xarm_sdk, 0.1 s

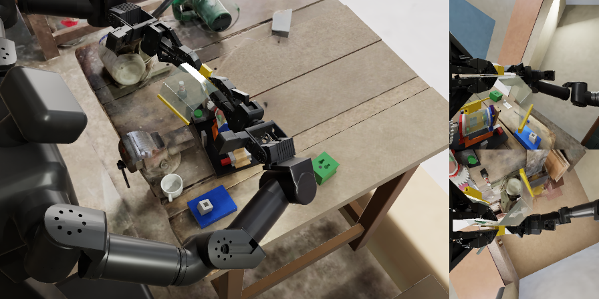R 476 66 298, -10 99 4, 40 0 92, 17. L 460 130 307, 40 -90 -18, -40 0 -91, 4. Camera 103 -640 1211, 27 47 -84, 87 -49 0
right.set_servo_cartesian([476.4, 65.9, 298.3, 87.5, -23.6, -173.0])
right.set_gripper_position(143)
left.set_servo_cartesian([459.8, 130.1, 306.7, -101.0, -21.2, -151.7])
left.set_gripper_position(34)

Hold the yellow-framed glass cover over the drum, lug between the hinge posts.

right.set_servo_cartesian([476.2, 66.8, 299.1, 87.1, -23.7, -172.8])
right.set_gripper_position(0)
left.set_servo_cartesian([459.7, 130.0, 306.4, -101.0, -21.3, -151.8])
left.set_gripper_position(0)
